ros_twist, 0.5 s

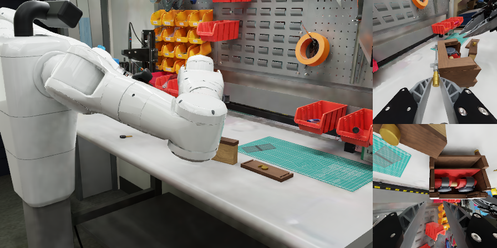R 521 -95 163, 69 53 -49, -61 79 0, 36. L 507 99 127, 59 -62 -52, -78 -60 -17, 14. Camera -434 -978 471, 67 69 -28, 72 -70 0

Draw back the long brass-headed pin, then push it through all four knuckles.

right_twist: {linear: {x: 0.000, y: 0.000, z: 0.000}, angular: {x: 0.00, y: 0.00, z: 0.00}}
right_gripper: {position: 0.036}
left_twist: {linear: {x: 0.008, y: -0.010, z: 0.000}, angular: {x: 0.00, y: 0.00, z: 0.00}}
left_gripper: {position: 0.000}
